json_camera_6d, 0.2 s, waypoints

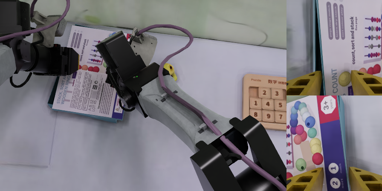R -39 -55 844, -14 -20 97, 93 32 20, 30. L -181 -78 846, 39 -1 92, 92 5 -39, 35. Camera 817, 0 -35 -94
{"right": {"position": [-0.039, -0.055, 0.844], "rotation": [0.351, -0.926, -0.137, 0.926, 0.322, 0.198], "gripper": 0.030}, "left": {"position": [-0.181, -0.078, 0.846], "rotation": [0.044, -0.999, -0.025, 0.918, 0.051, -0.393], "gripper": 0.035}}

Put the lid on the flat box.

{"right": {"position": [-0.051, -0.059, 0.843], "rotation": [0.357, -0.921, -0.157, 0.919, 0.316, 0.237], "gripper": 0.030}, "left": {"position": [-0.180, -0.086, 0.851], "rotation": [0.053, -0.997, -0.063, 0.905, 0.074, -0.419], "gripper": 0.034}}
